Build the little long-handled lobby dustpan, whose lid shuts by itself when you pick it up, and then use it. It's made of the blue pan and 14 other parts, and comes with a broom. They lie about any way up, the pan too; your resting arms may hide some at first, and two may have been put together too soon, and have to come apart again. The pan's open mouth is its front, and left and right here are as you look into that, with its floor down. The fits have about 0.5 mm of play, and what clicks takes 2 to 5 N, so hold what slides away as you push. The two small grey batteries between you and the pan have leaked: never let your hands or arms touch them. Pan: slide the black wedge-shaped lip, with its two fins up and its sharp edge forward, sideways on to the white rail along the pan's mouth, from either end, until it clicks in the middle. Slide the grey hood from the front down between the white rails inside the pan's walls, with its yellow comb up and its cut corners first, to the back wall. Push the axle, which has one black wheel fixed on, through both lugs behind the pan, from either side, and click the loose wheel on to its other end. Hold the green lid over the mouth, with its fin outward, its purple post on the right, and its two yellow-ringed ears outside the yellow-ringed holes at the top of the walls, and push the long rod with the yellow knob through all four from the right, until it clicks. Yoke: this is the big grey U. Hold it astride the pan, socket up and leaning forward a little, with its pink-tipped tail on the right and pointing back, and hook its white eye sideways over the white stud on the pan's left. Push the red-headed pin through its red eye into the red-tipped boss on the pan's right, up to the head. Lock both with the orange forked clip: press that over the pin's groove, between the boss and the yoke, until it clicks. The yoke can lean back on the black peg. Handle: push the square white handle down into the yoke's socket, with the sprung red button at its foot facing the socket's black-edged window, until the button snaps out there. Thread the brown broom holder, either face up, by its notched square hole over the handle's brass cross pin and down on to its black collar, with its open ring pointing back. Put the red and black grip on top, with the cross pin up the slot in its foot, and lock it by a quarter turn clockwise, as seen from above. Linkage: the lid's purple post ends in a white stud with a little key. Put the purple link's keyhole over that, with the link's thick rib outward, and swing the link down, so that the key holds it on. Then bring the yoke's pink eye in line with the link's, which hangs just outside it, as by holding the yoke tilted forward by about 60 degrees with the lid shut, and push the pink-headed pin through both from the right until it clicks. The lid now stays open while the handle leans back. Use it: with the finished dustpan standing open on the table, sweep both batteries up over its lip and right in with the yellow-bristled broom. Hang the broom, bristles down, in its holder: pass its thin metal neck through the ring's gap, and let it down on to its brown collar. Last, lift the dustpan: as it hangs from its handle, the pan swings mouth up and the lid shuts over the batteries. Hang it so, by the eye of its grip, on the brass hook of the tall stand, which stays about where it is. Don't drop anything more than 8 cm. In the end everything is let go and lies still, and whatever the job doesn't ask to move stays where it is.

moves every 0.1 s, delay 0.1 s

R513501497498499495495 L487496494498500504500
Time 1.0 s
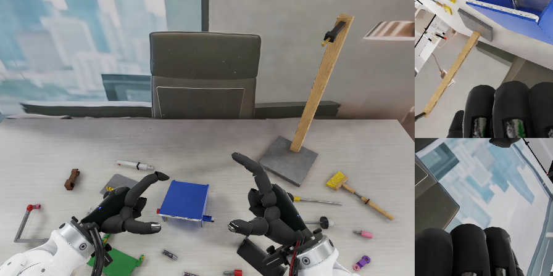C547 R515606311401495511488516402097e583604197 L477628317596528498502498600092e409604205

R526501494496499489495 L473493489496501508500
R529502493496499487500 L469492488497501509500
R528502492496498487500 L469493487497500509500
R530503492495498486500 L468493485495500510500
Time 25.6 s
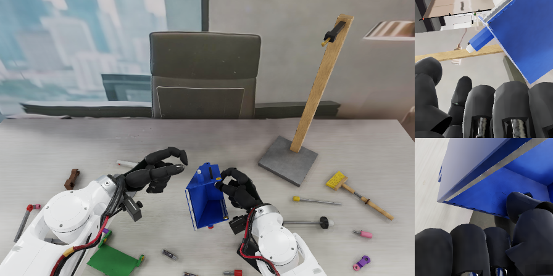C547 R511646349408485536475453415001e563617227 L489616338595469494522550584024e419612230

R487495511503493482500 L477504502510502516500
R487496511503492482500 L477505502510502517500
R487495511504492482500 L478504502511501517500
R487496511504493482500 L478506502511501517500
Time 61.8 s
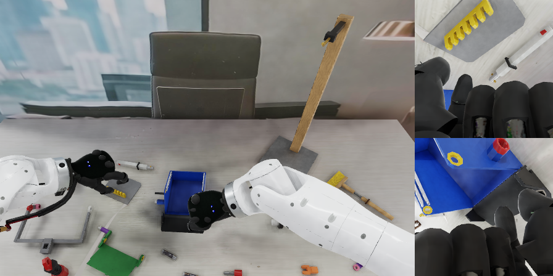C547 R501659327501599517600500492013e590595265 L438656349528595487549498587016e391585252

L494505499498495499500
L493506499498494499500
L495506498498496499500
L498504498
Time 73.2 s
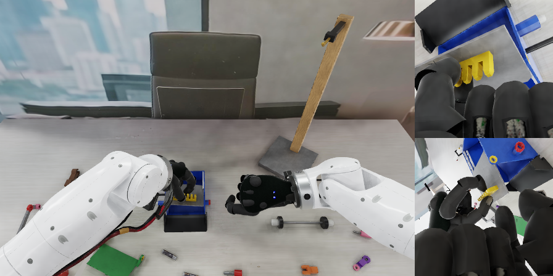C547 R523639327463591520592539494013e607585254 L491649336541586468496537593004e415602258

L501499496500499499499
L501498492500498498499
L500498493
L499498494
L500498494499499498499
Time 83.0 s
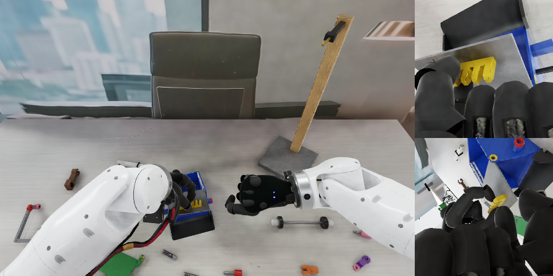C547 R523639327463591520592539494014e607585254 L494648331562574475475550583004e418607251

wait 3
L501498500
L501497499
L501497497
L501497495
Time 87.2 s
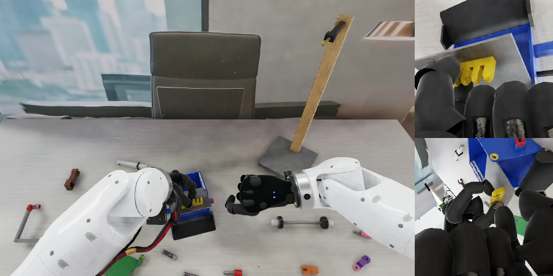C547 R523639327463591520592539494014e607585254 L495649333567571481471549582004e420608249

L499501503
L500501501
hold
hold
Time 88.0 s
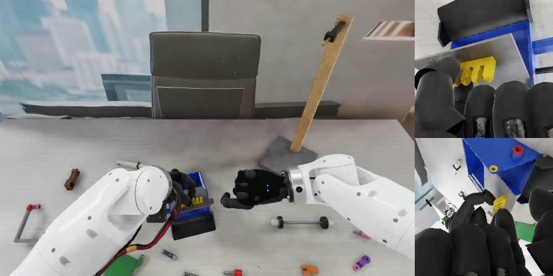C547 R521640331468594513592534480028e604587256 L495649334567571481471549582004e420608249

R487500523487513498519
R487502523487513498514
R486504522487513498518
R486505523487513497514
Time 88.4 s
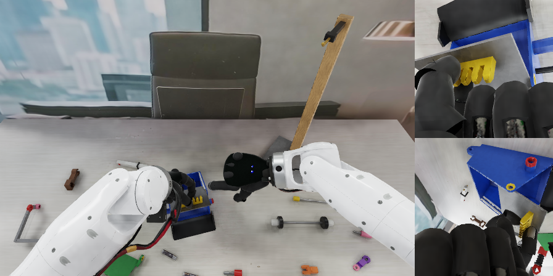C547 R517642340474596500586524456053e597591261 L495650334567571481471549582004e420608249

R485507523487512498506e478504520
R485509523487513498500e478500521
R488514524487513496500
R487515523487513497500
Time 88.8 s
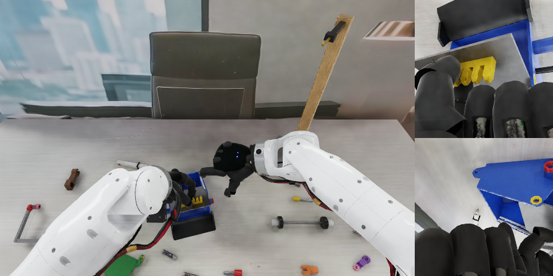C547 R512646349477596485576508436062e588594267 L495650334567571481471549582004e420608249

R485516523487513498500
R485516523488512498500
R489509515493507499500
R491507512494506499500e484493514
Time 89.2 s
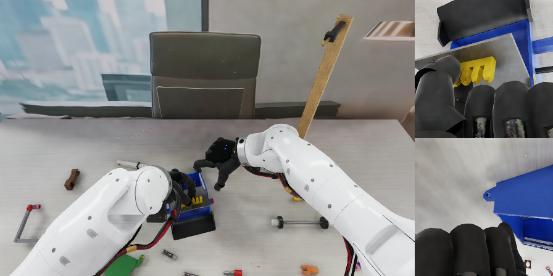C547 R508654357477593472564493424062e576594275 L495650334567572481471549582004e420608249

R493510512493508499500e483491515
R494511512493507498500
R495506508496504499500
R496506503
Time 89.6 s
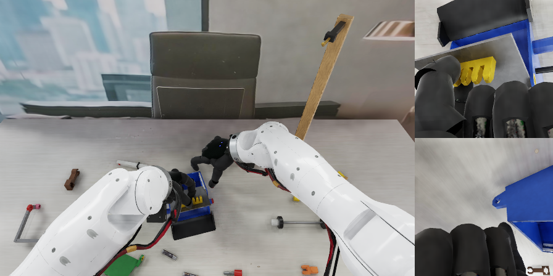C547 R505658362475591466556485419062e569592279 L495650334567572481471549582004e420608249

R497507499
R499509498
R499508498
R499508498
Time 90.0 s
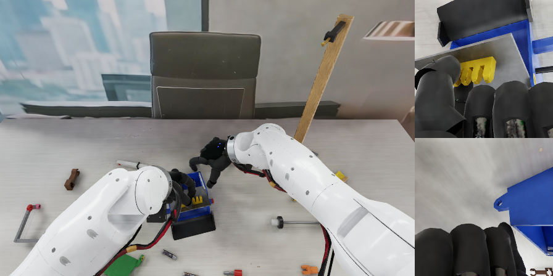C547 R504660362475591466556485418062e567592280 L495650334567571481471549582004e420608249

R500505495
R501502493
R502501495
R502501498
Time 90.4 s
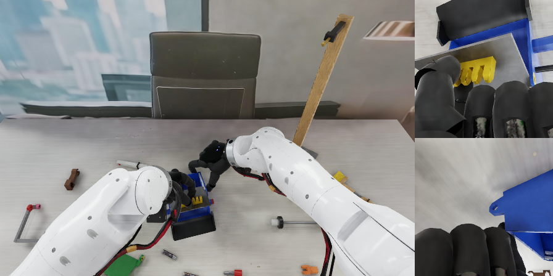C547 R504661360475591466556485418062e568593279 L495650334567572481471549582004e420608249

R502501499
hold
hold
hold
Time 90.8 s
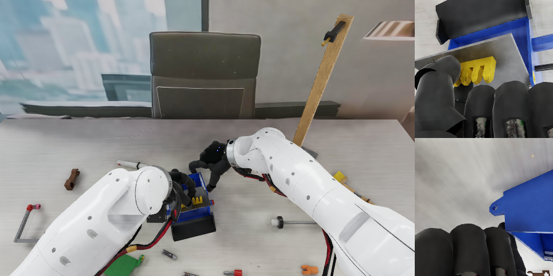C547 R504661360475591466556485418062e568593279 L495650334567572481471549582004e420608249

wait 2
L498502506
L497504511
L496505515
L496505515500501500500
L496505515
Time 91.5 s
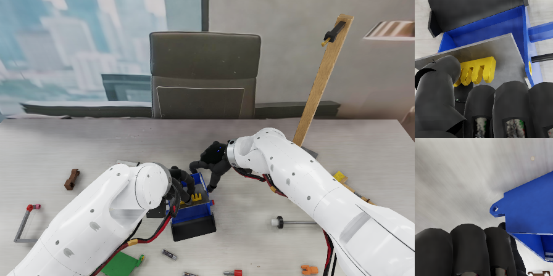C547 R505661360475591466556484418062e568593279 L494651338567571480472549582004e421608251

L495505515
L496504514
L496503512
L497503510
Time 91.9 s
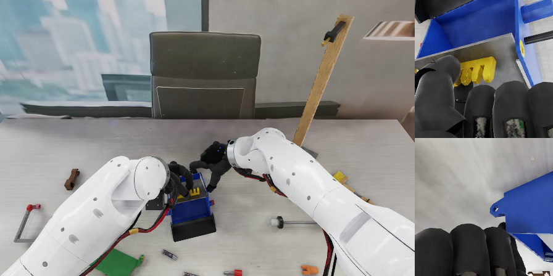C547 R505661360475591466556484418062e568593279 L492653343567571480473549583004e422607254

L498502507
L498501506
L498502507
L498502508
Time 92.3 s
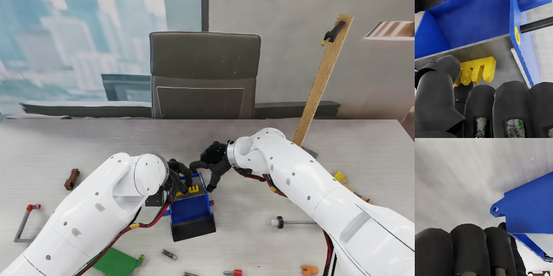C547 R505661360475591466556484418062e568593279 L492654346567571480473549583004e423607256

L498502508
L499501505
L499500503
L499500502
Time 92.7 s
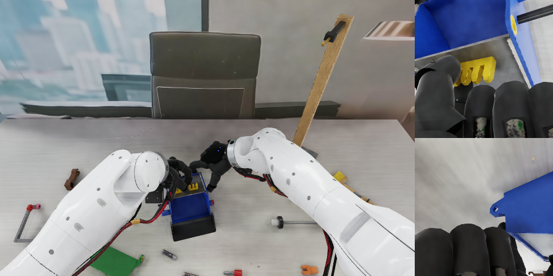C547 R505661360475591466555484418062e568593279 L491654348567571479473549583004e424606257

L499501501
L499501501
L498500502
L499500502
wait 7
R501496505
R503491511 L499500500
R508479513
R513469513
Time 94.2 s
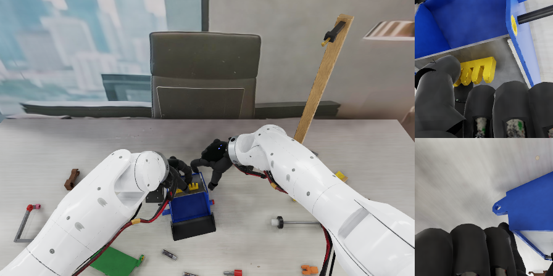C547 R505659362475590465556483419062e568592280 L491654348567571480473549583004e424606257

R516469513
R511482509
R505494505
R501499502 L500500502499504500500
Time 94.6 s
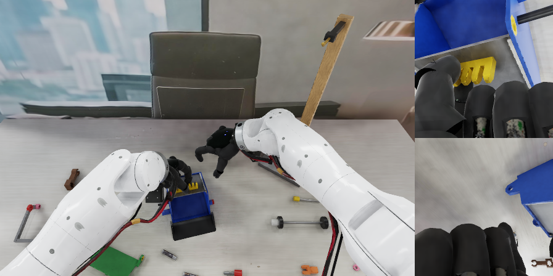C547 R509650365475590465556484419062e571589281 L491654348567571480472549583004e424606258

R501499502 L499500504499507500500
R501500502e503494503 L498500506500508500500
R501500502e503494504 L497500506500508500500
R504500502 L497500506500508500500
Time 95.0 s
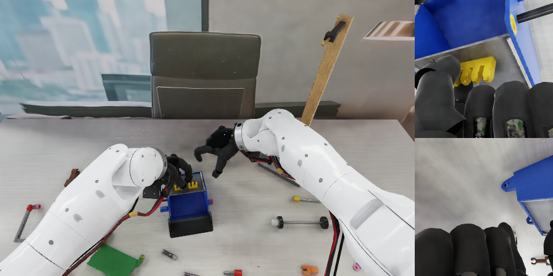C547 R509650365475590465556484419062e571588282 L491654349565571473481550585004e424605260

R502499501 L498500506500507500500
L498500506500507500500
L498500506500508500500
L498500503500505501514
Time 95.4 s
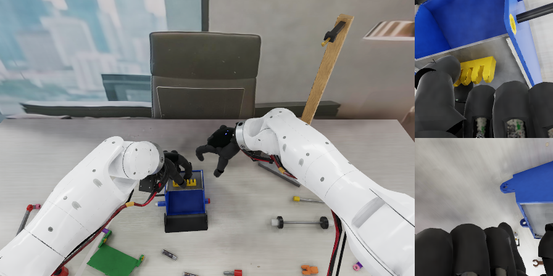C547 R510650365475591466556484418062e572588282 L490654352562571467490549587004e424603263

L497500501499502501509
L499500500499501500510
L500500500500500500509
L501499500500500500505
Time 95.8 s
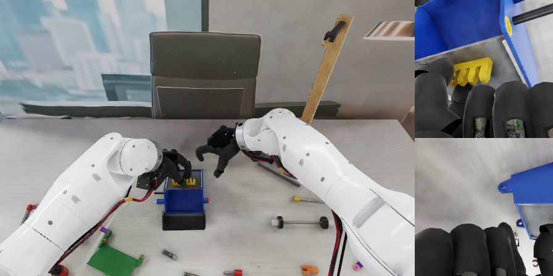C547 R510650365475591466556484418062e572588282 L489654352560571464492550586013e423602265

hold
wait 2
L501493501
L500487501
L498484503
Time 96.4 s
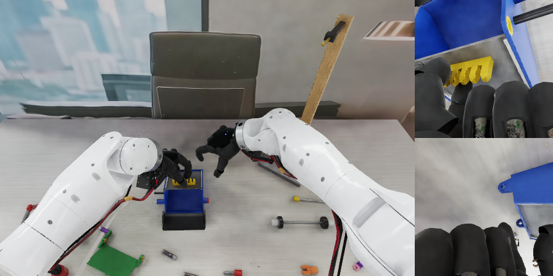C547 R510650365475591466556484418062e572588282 L489653352560571464492550586015e423601265

Re501495503 L497485504
Re502495503 L497487503
R502501501 L497489502
L497491502
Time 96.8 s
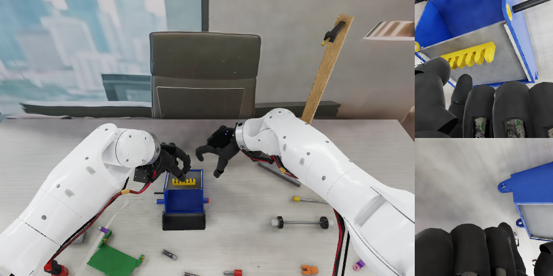C547 R510650365475591466556484418062e573587282 L488648353560571464492550586015e422600266

L498492502
L498492502
L498492502
L498493502
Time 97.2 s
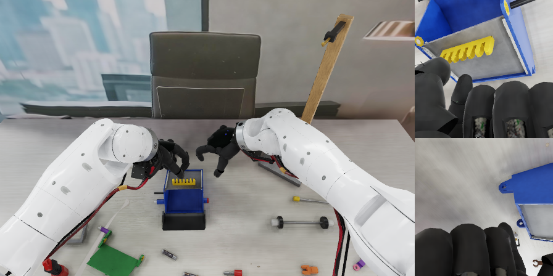C547 R510650365475591466556484418062e573587282 L487645354560571464492550586015e421600267

L499496501
hold
hold
hold
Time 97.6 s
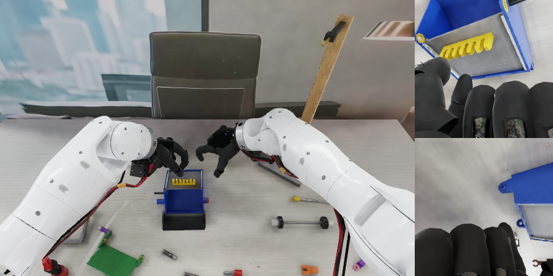C547 R510650365475591466556484418062e574587282 L487644354560571464492550586015e421599267

R513502493500503499500
R527503486500506499500
R535507482499507499500
R537508482499507499493
R535507482500507499493
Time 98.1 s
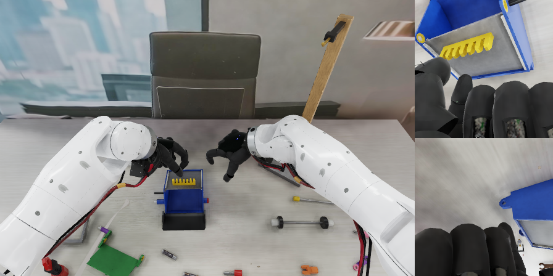C547 R519651361473591468549484414062e583589276 L487644354560571464492550586015e421599267

R535506482500507499500
R535507481500507499500
R536507482500507499500
R534507482500507499500
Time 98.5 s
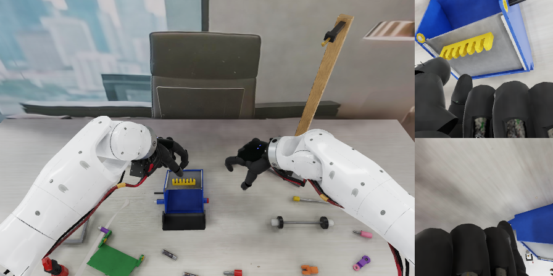C547 R532653355471591471540484410057e594590266 L487644354560571464492550586015e421599267

R534506482500507498491
R535506481500507499491
R535506482500507499500
R535506481499507498500
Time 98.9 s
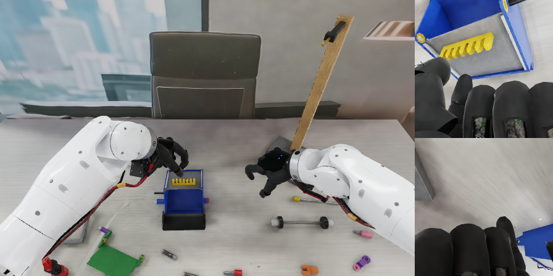C547 R545655349469592475530485406048e603588257 L487644354560571464492550586015e421599267

R534506481499507499500
R534506482500507499500
R535506481500507499492
R535506481500507499492
